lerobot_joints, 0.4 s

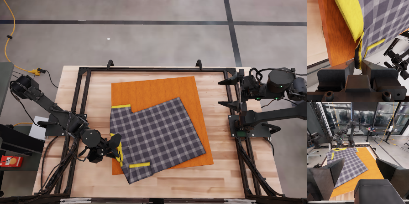R joints -3 35 64 -47 4 1, 25 -240 374, 12 94 -33, 99 -13 0, 80. L joints -35 63 35 -13 -1 49, -181 189 146, -41 -63 -66, 26 -77 58, 12. Camera -307 19 1024, 41 0 -91, 1 -100 0
{"right_j1.pos": -2.9, "right_j2.pos": 34.9, "right_j3.pos": 63.6, "right_j4.pos": -47.4, "right_j5.pos": 4.3, "right_j6.pos": 1.3, "right_grip.pos": 100, "left_j1.pos": -34.8, "left_j2.pos": 62.7, "left_j3.pos": 34.7, "left_j4.pos": -13.3, "left_j5.pos": -1.4, "left_j6.pos": 49.2, "left_grip.pos": 15}

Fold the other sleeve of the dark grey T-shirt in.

{"right_j1.pos": -2.9, "right_j2.pos": 34.9, "right_j3.pos": 63.6, "right_j4.pos": -47.4, "right_j5.pos": 4.3, "right_j6.pos": 1.3, "right_grip.pos": 100, "left_j1.pos": -35.5, "left_j2.pos": 63.0, "left_j3.pos": 33.7, "left_j4.pos": -12.2, "left_j5.pos": -2.2, "left_j6.pos": 48.8, "left_grip.pos": 0}
